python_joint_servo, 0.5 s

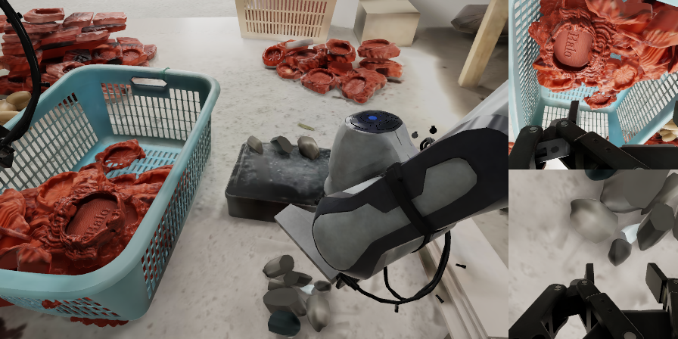R joints 41 -3 -16 -156 0 154 84, 360 -129 83, -1 1 -100, 86 50 0, 54. L joints 3 -63 8 -160 5 125 4, 344 366 390, 47 1 -88, -2 100 0, 88. Camera -4 36 672, 75 -4 -66, -5 -100 0
right.servo_j([0.713, -0.048, -0.271, -2.727, -0.002, 2.684, 1.473])
right.gripper.move(0.054)
left.servo_j([0.048, -1.107, 0.132, -2.799, 0.084, 2.185, 0.073])
left.gripper.move(0.088)

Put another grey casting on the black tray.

right.servo_j([0.704, -0.024, -0.262, -2.697, -0.031, 2.678, 1.504])
